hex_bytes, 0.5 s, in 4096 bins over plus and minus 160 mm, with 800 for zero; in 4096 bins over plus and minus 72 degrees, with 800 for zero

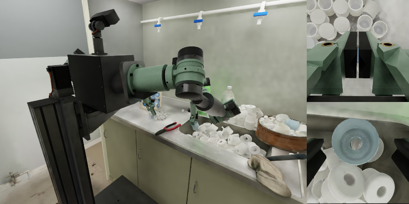R 326 546 1050, 15 97 20, 54 -25 80, 68. L 3 479 1056, 41 90 -14, -31 0 -95, 2. Camera 658, 0 34 94, 100 0 0

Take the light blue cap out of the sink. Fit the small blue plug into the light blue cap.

7C77F68BB8077FC806DA37B97F48318028077FDF22
